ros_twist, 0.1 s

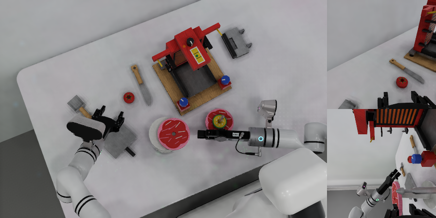R 281 55 123, 49 87 -8, -4 -7 -100, 28. L 471 266 71, 54 -54 -64, -70 -71 0, 53. Camera 124 261 1420, 21 -10 -97, -44 -90 0

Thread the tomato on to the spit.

right_twist: {linear: {x: 0.001, y: -0.005, z: -0.003}, angular: {x: 0.00, y: 0.00, z: 0.00}}
right_gripper: {position: 0.028}
left_twist: {linear: {x: 0.000, y: 0.000, z: 0.000}, angular: {x: 0.00, y: 0.00, z: 0.00}}
left_gripper: {position: 0.053}
